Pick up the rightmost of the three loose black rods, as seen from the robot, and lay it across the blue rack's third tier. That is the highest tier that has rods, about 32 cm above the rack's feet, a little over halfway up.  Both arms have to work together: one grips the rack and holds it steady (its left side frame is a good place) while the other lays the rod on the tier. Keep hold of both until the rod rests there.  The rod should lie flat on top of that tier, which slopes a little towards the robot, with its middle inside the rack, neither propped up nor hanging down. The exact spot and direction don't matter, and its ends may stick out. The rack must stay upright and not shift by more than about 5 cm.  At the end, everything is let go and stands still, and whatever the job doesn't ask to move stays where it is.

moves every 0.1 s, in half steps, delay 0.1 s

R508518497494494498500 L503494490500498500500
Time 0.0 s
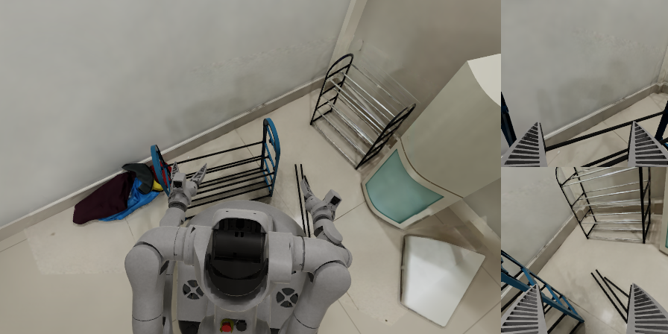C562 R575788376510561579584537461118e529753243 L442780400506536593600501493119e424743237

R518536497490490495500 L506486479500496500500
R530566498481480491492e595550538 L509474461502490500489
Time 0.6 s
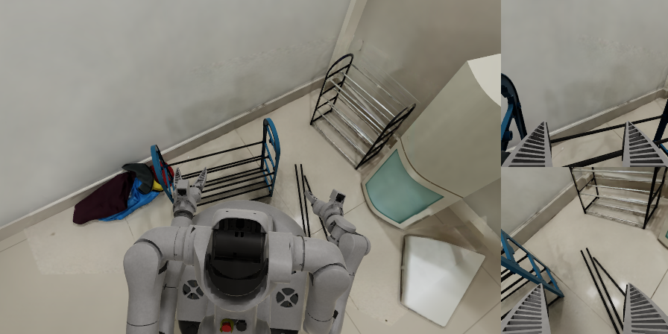C562 R584811373498577564594523475106e560762253 L444771388496535594600500504100e428729226

R559596491471470484495 L479472437500484502494
R552594494471468486492 L465478443500484502493
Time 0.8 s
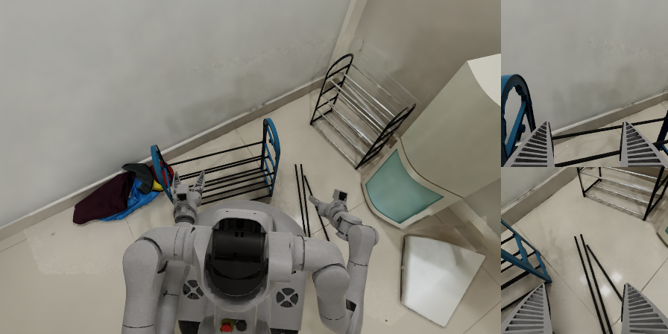C562 R589821372496584555597516483100e575760255 L442768382490534593600500510094e428721222

R558594493471470486495e636452545 L454482450500484500500
R560592493471470486492e631440554 L444488458500486500500
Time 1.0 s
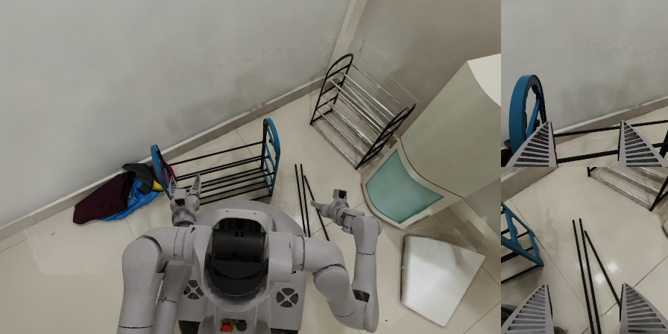C562 R594832371493589545599511492095e587756260 L438766377485534593599501515090e428713219

R564590495471470486495 L439494465500486498500
R570588498473472484492 L433498471500488500500
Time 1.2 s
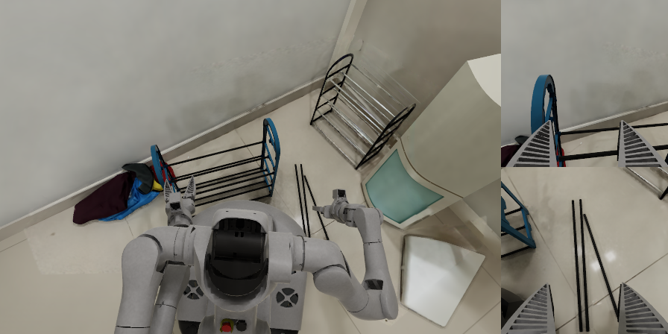C562 R597842368492594533600508503090e598751266 L432765374481534592598500520090e428707217

R573584504475472484494 L432500475500488500500
R565568511479476486494e558458592 L444502480500490500500
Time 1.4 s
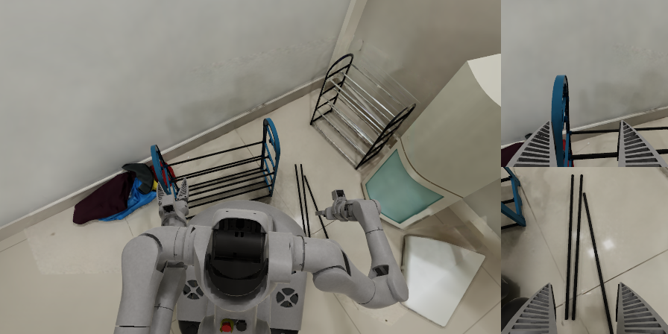C562 R602854366493597522599505513084e605747275 L425765372477533591597500524090e429703216

R562548521485480487500e539468583 L455504484500492500500
R548524528493488491500 L469504488498494498496
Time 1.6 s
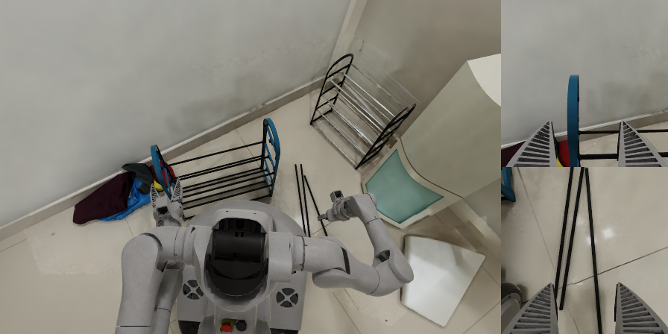C562 R607861365495599514598502520082e609745282 L420765370475533591596501527090e430701215

R534512527498494494500 L479502492
R513506515 L490500495e484492501
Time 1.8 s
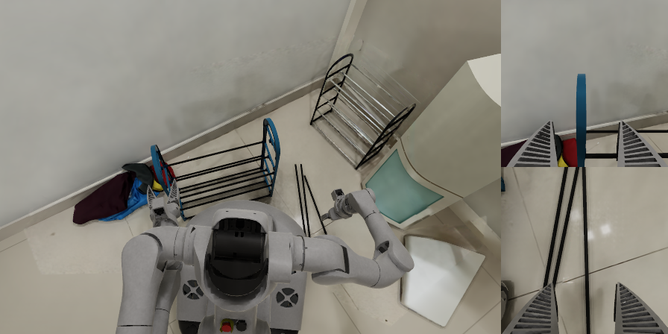C562 R610862367497599512597500523082e610744286 L418765369474534590596500528086e430699215

R507498509 L496502496e484498501
R502498506 L502500500
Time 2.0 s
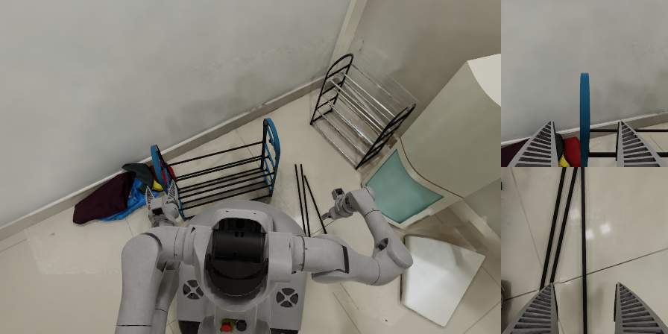C562 R611862368497599512597500523082e610744288 L417765369474534590596500528086e429699215

hold
hold
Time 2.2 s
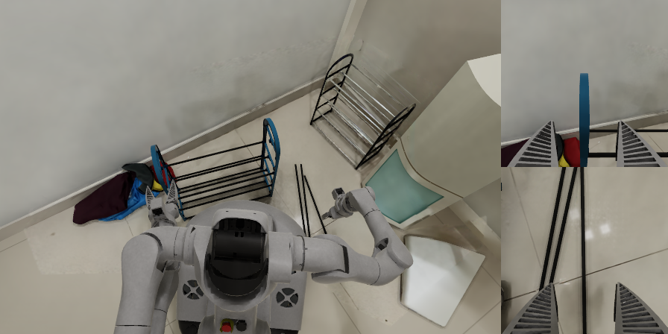C562 R611862368497599512597500523082e610744288 L417765369474534590596500528086e428699215

hold
hold
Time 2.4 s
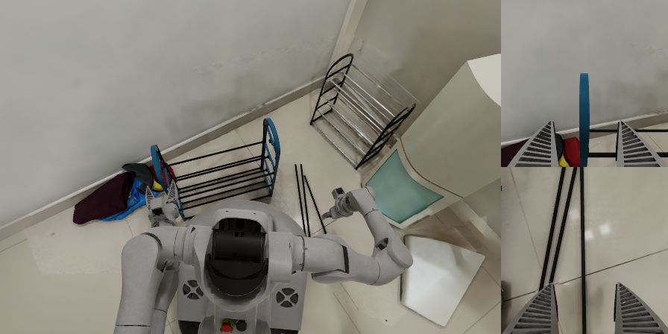C562 R611862368497599512597500523082e609744288 L417765369474534590596500528086e428699215

R498522504500498500489 L497502508
R497542510500498500489 L495506516
R492560523500500500480 L494510527502500502489
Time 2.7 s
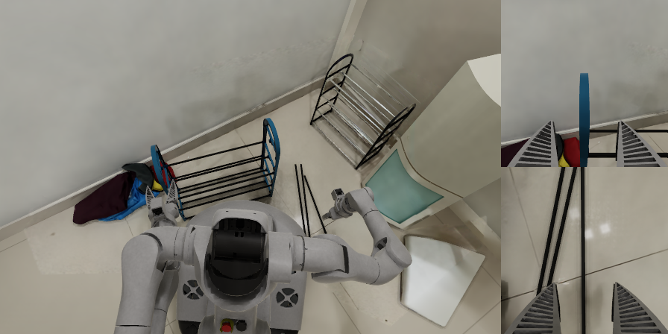C562 R611867368498599511597500524070e608746289 L417766370474535590596500528086e428702216

R490572531502500500486 L493510533502500502489
R487576535502500502480 L489512533502498500489
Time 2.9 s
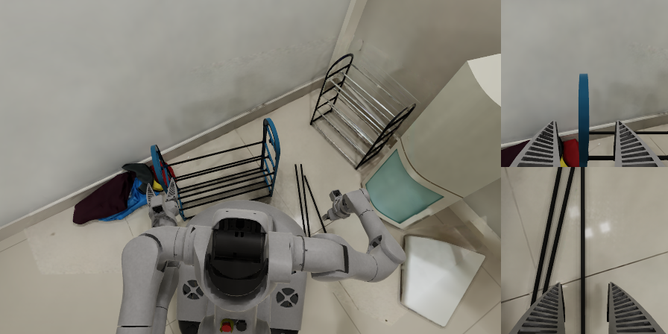C562 R610875369498599511597499525054e604749292 L416767373473534590596501528073e428707217

R489576535502502502487 L489512535502498500495e485558519
R491578533502502502483 L489514535500500500490e482556522
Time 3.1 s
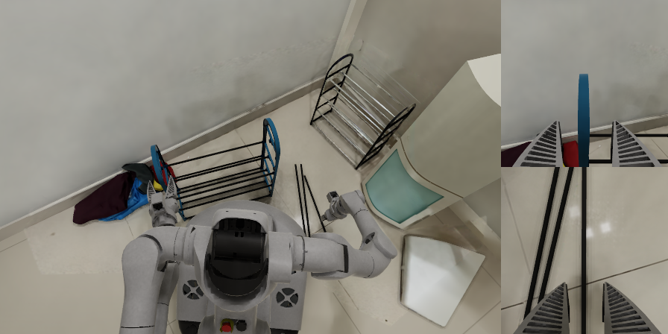C562 R610883371498599511597499524040e600753297 L415768376472533590596500529068e427712218

R488580527502500502491 L495512535500502500493
R490564521502500502493 L494510529500500500493
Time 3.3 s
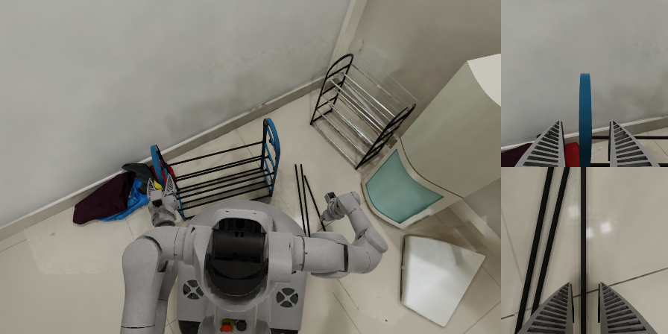C562 R610892373498599511597499525030e595756301 L414769380473533590596501529060e426717220

R491550517 L496508524
R495532510 L497506516
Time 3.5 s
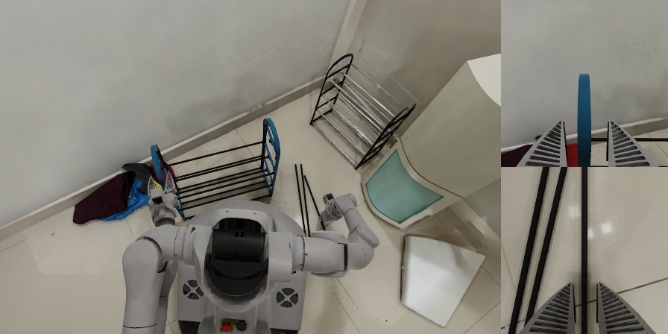C562 R609897374497599511597500525029e590758305 L414770382473533590596501529057e426721222

R495520508 L497504510
R496510504 L496504504
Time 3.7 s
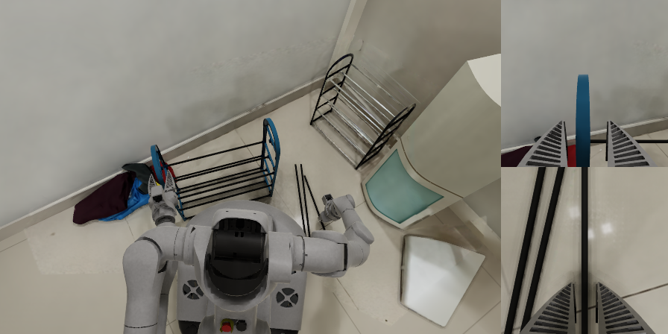C562 R609899375497599512597500524029e588759307 L414770383473533590596501529057e426723223

R498504504 L498504500
R498500502 L498504500
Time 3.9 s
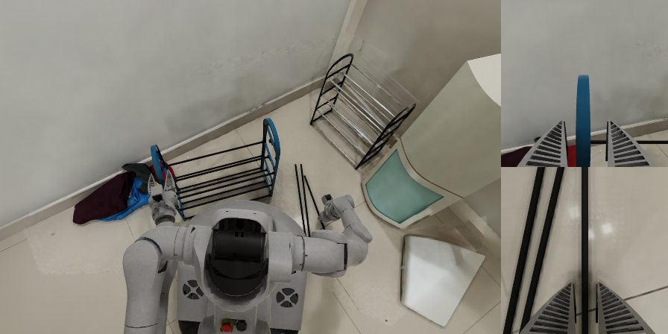C562 R609900375497599512597500524029e587759308 L413770383473533590596501529057e426723223

hold
hold
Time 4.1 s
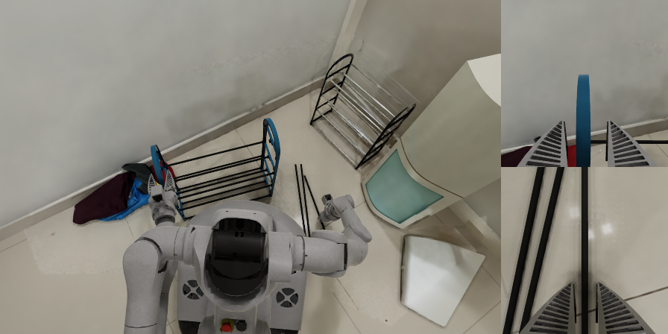C562 R608900375497599512597500525029e587759308 L413770383473533590596501529057e426723223

hold
hold
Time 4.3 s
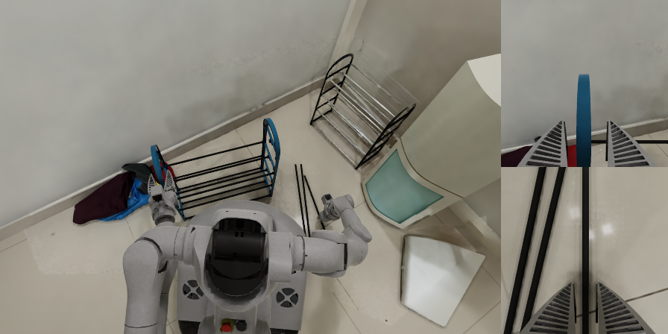C562 R608900375497599512597500525029e587759308 L413771383473533590596501529057e426723223

R502504498
R502506496
R500508500500502500500
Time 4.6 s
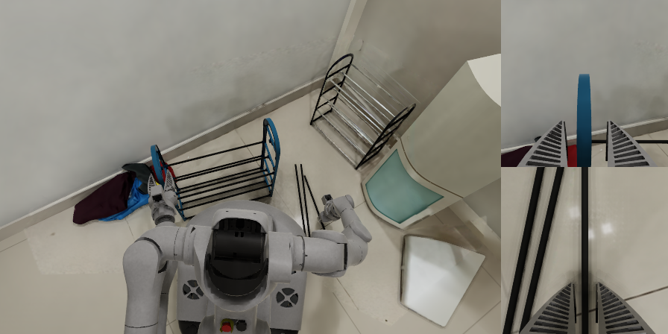C562 R609900374497599512597500524029e587759308 L413771383473533590596501529057e426723223

R500508502
R498508502502500500491
